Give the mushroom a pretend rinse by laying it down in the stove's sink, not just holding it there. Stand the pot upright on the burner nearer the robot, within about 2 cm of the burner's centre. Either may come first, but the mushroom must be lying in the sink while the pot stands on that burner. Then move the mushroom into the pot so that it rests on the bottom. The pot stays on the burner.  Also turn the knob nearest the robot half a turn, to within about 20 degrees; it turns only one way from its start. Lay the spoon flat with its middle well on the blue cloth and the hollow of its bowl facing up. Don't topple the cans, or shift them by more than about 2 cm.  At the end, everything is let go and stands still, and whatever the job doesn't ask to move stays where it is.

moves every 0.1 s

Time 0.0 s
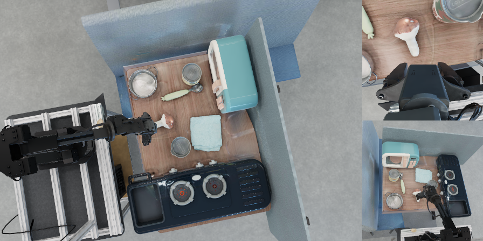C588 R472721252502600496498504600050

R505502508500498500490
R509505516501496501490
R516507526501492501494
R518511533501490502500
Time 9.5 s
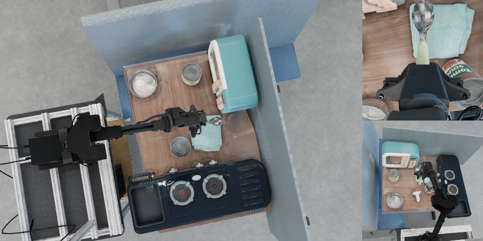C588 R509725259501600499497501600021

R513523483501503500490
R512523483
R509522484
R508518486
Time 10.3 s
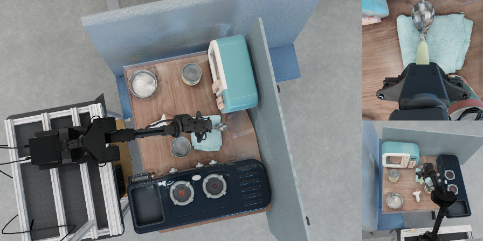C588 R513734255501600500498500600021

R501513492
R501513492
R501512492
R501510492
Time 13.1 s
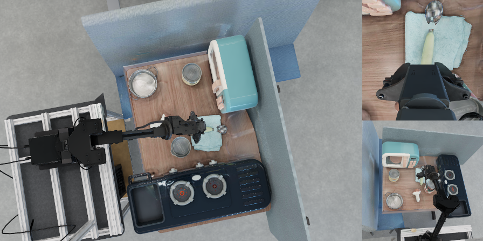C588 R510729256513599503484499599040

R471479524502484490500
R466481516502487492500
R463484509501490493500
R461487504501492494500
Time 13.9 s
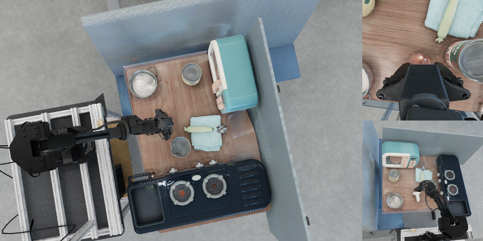C588 R487725257523597508467500594040

R478499500500497498500
R482499501500497498500
R487501501500497498500
R491502502501497498500
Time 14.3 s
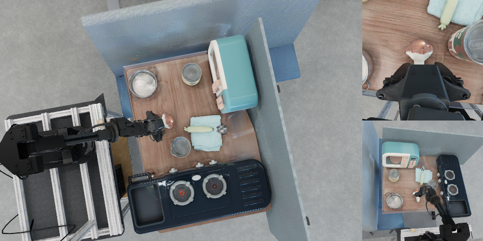C588 R481726256524597509465500594040

R492503503
R492504502
R493503502
R493502502
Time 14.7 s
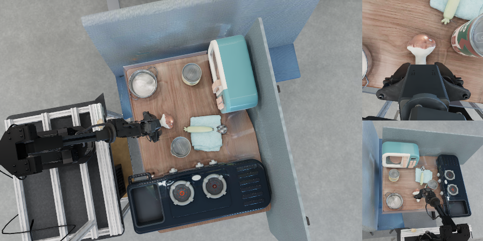C588 R478728256524597509464500593040

R493502501
R496500502
R498499502
R499498503
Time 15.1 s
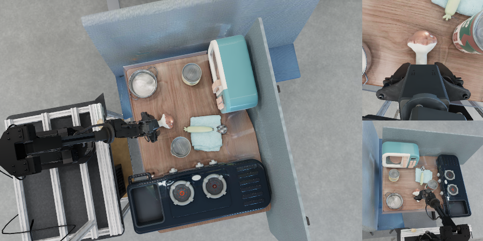C588 R477729256524597509464500593040

R500498503
R500498503
R500498503
R500498502
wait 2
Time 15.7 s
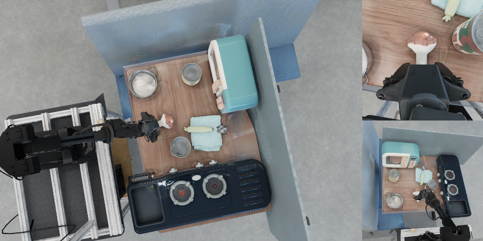C588 R477728256525596510464500593040

hold
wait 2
R501509502
R503517504
R503523504
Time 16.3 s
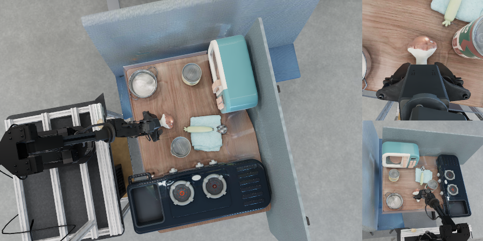C588 R479730257528595510464500593040

R501527503499499503500
R500524502
R500521502
R499514501
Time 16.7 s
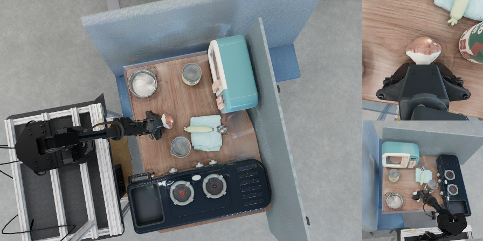C588 R480738258527596510463500593040

R498508500
R499503500499500501468
R500502500499500500468
R500503501500500501480
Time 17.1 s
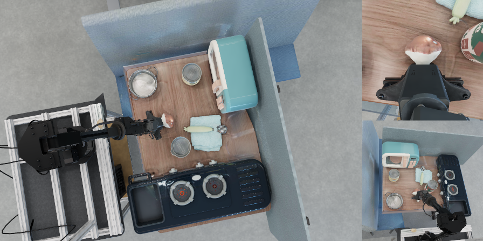C588 R480738258527596510463500593012

R499503500
R500502500
hold
R499495500500500500504
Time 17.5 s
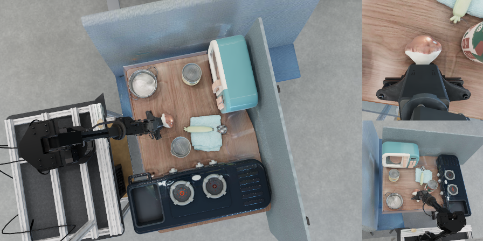C588 R480739258526596510463500593012

R499489500
R500482500
R501476500
R502481501
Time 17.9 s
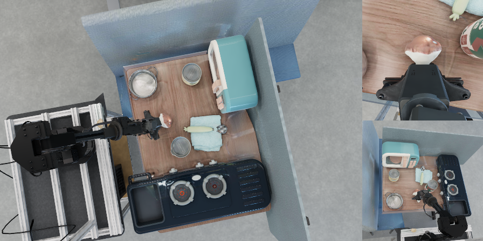C588 R478735258524597510463500593012

R504488501
R501495500
R501496500
R501496500
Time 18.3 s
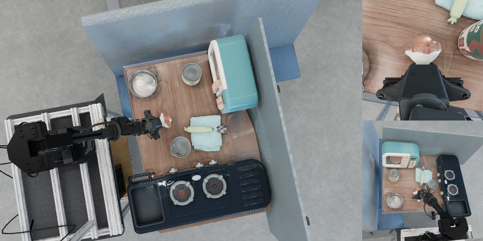C588 R479734258525596510463500593012

R501497500
R501497500
R501498500
hold
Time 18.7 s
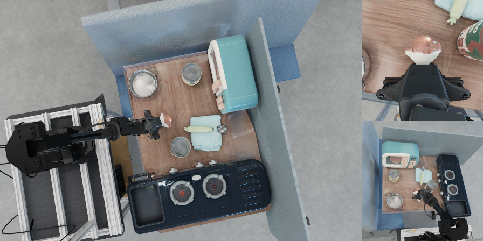C588 R479733258525596510463500593012

hold
hold
R498499499500508501500
R496498497500516502500
R495497497500518502500
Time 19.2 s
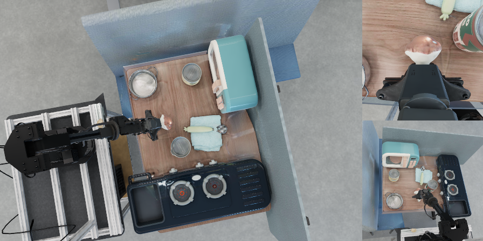C588 R478732257525597506479499598012

R495496498500519502500
R494496497500519503500
R494497497500518503500
R494497495500518502500
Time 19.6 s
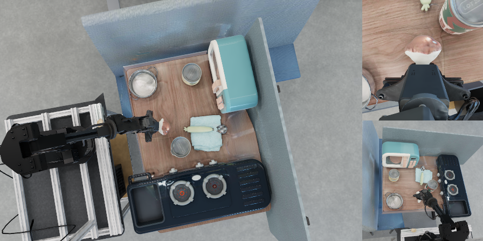C588 R476731256522598501504498600012

R495497495500518502500
R495496494500519502500
R495496493500519502500
R495494490500518501500
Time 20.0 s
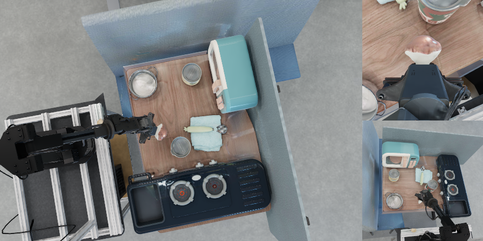C588 R474730253518598495532499595012

R494493487499517501500
R493490478499519500500
R491488470499520500500
R492487462499522499500
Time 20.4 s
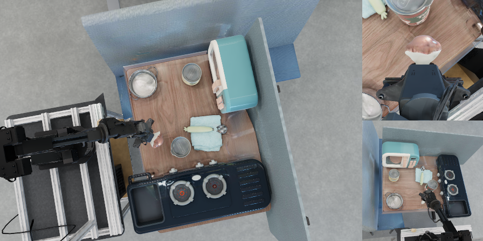C588 R472725247517598490554499584012

R493488458499523499500
R495492468499517500500
R495494467499517500500
R495495463499519500500
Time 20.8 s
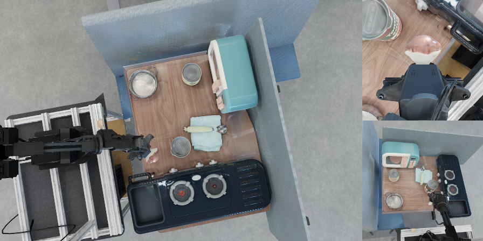C588 R470722236514598486570500572012

R496496468499516500500
R496499466499516500500
R497500461498516499500
R497500458498517498500
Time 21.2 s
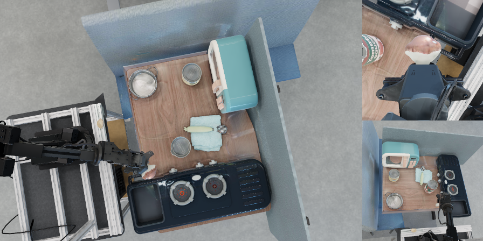C588 R469720224512598481582501557012

R498504457499517498500
R499507456499517499500
R498510454499517500500
R498509467499512500500
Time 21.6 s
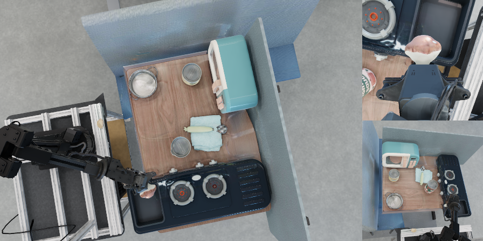C588 R470721210510597478591500541012

R497511467499512499500
R498513465499514499500
R498513465499515499500
R496518475499510500500
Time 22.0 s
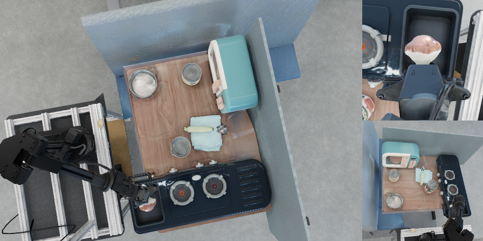C588 R470724201509596475595499530012

R496521485500505500500
R496520490
R495517492
R496515493
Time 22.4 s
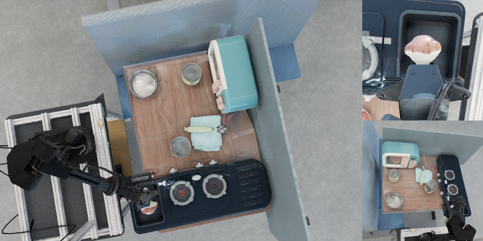C588 R471730197509596473596498527012

R496511494
R496510496
R496510497
R496512496
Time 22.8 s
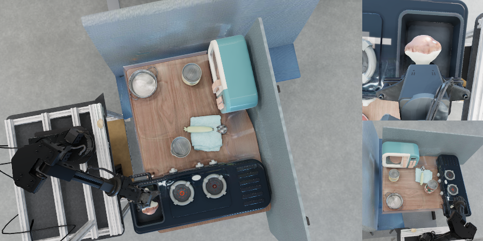C588 R472732196509596473596498527012

R495513497
R494512497
R494508497
R495505497
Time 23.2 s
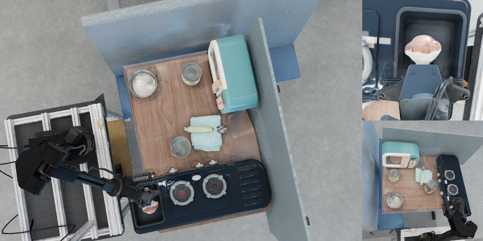C588 R472734196509596473596498527012

R495504497
R495505497
R496503498
R498502499
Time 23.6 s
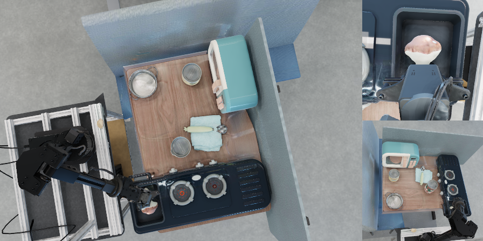C588 R471735196509596473596498526012

R498502500
hold
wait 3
R500500500500499500518
R500500500500500500518
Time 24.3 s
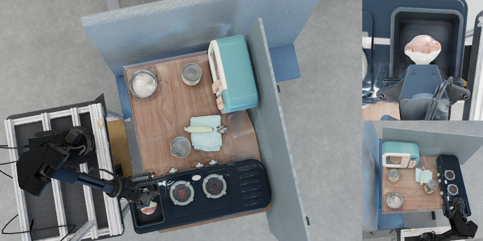C588 R470735196509596474597498526022

R500500500500500500512
hold
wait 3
R500488503
R499477506
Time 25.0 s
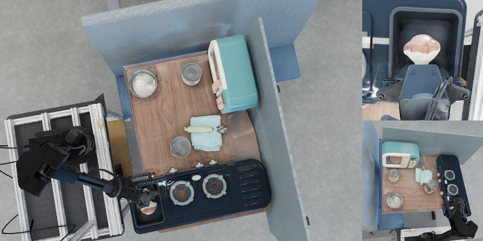C588 R470734196507596474597499525028

R503467511500500502512
R510459515499500503512
R521463522499500509507
R533467529499499513500
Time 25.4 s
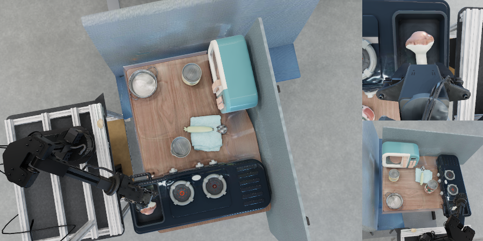C588 R471721200494597474598510518040

R538479533500497515500
R536490534500496516500
R524498526501496512500
R523502526501496512500
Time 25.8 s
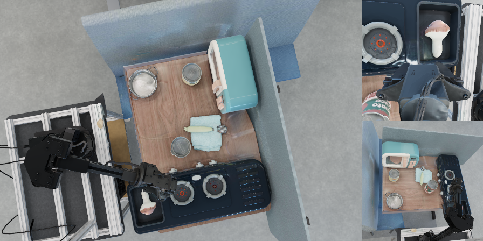C588 R481717207480595475595525518040

R526500529500498515500
R523501526500498512500
R522508527501497513500
R523509527501499516500
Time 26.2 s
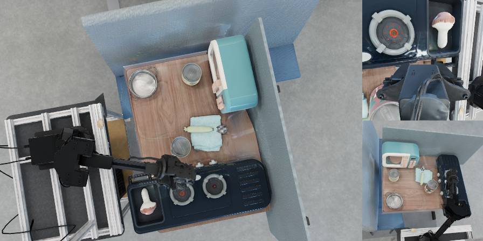C588 R488716213463590475590541516040

R517509521501499511500
R511516518501498510500
R508517516500499510500
R509517515500499509500
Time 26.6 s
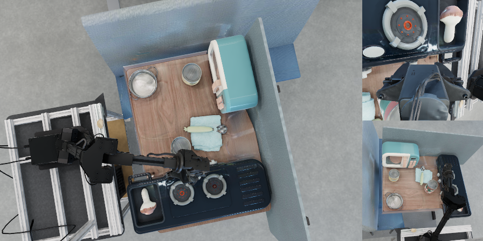C588 R494722218450583475582555515040

R507516515501499509500
R504510512501499507500
R502508511501499504500
R500507509
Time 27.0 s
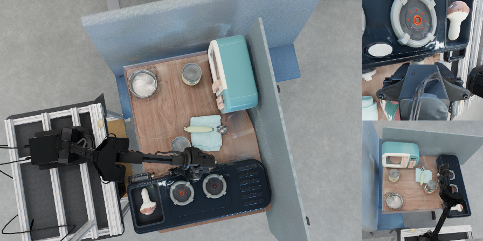C588 R495727219443579476578561515040

R500506508500499502500
R500506508
R500507509501498502500
R500507509
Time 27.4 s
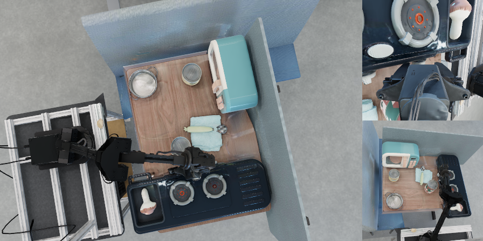C588 R495729219441577476577562514040

R501505508
R502502509
R502500508
R502500508
R502500508
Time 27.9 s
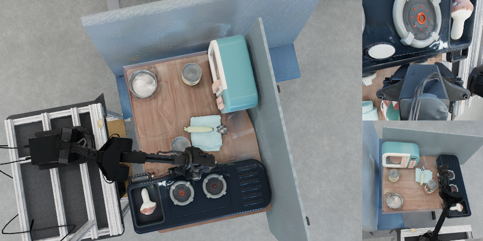C588 R495730219441577476577563514040

R502500509
R502500507
R501500504
hold
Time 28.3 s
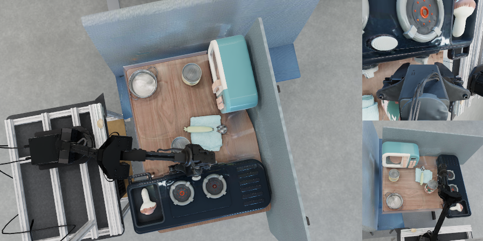C588 R495730221442578476576562516040

hold
hold
R497504495500500501500
R495509491
R495507493
